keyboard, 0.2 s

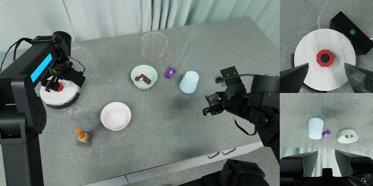R 243 500 293, -24 70 67, -94 1 -35, 36. L -335 601 427, -43 89 13, 26 -2 97, 66. Camera 713, 1 85 52, 100 -1 0

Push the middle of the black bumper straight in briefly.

L> d3 r4 s5 i7 q9 l2 x40
